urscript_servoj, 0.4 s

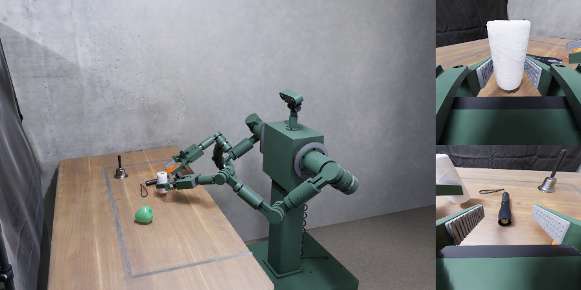R joints 143 -80 41 111 4 -90 -134, 661 -250 56, 89 14 -44, 15 -99 0, 85. L joints -127 -115 129 -77 -6 46 -1, 732 -95 62, 65 -71 -28, -74 -68 0, 52. Torso joints 0. Base. Camera 1086 1633 906, -33 -88 -34, -93 36 0
servoj([2.5018, -1.3976, 0.7201, 1.9327, 0.0698, -1.5790, -2.3404]) # right
rq_move(1) # right
servoj([-2.2172, -2.0040, 2.2450, -1.3512, -0.1102, 0.8115, -0.0189]) # left
rq_move(100) # left
set_torso([0.000])
set_base([0.000, 0.000, 0.0000])

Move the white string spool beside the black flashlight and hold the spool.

servoj([-2.2060, -2.0019, 2.2460, -1.3470, -0.1083, 0.7975, -0.0140]) # left
rq_move(131) # left
set_base([0.000, 0.000, 0.0001])
